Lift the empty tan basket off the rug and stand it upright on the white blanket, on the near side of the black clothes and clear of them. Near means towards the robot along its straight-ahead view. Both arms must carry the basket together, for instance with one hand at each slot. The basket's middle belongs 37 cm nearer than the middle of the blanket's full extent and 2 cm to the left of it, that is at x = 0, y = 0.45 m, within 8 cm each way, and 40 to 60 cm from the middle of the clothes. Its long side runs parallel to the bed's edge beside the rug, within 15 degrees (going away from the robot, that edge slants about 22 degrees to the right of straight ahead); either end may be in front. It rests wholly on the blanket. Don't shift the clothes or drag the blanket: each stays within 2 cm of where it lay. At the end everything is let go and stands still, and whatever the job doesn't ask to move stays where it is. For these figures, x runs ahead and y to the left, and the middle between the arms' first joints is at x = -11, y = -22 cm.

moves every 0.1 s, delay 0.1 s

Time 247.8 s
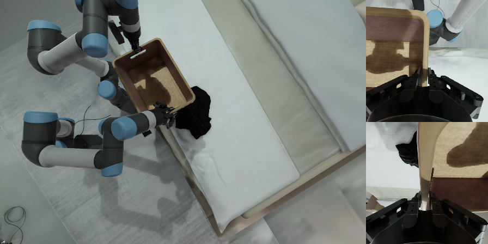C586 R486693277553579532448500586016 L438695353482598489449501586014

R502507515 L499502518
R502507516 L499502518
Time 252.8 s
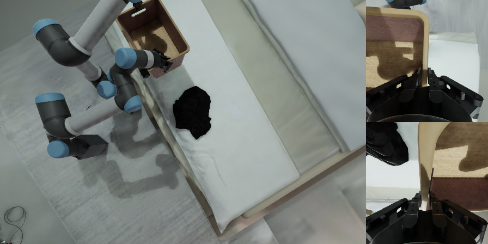C586 R480709346554578532449500586016 L433711422482598489450501586014

R501520508 L497514510
R500521507 L498516510
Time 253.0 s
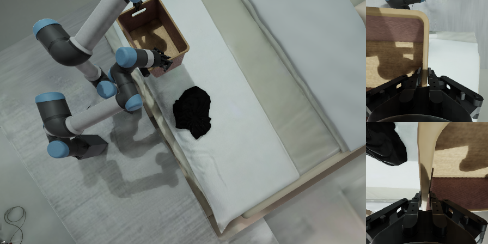C586 R480711348554578532449500586016 L433713424482598489450501586014

R500521507 L498515510
R501516505 L498510507
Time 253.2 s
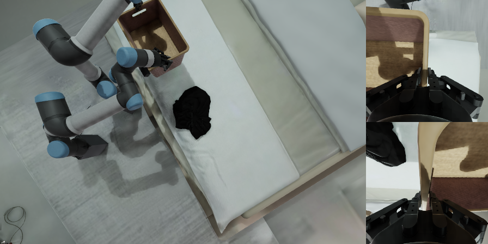C586 R480714349554578532449500586016 L433716426482598489450501586014

R502515503 L498509505
R502516502 L498510504
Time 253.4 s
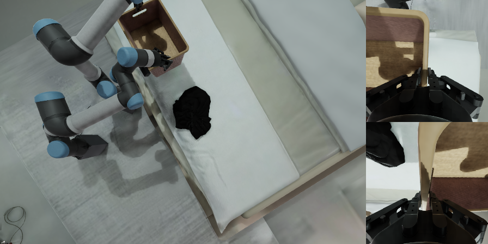C586 R479716350554578532449500586016 L432718427482598489450501586014

R501518502 L498512504
R501517502 L498511504
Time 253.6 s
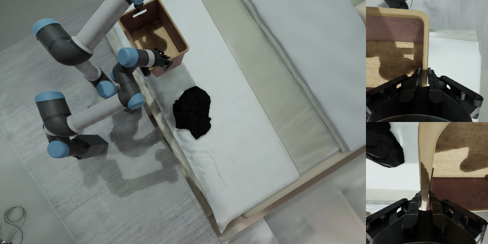C586 R480717351554578532449500586016 L432719427482598489450501586014

R501515502 L498510504
R501514502 L498509504
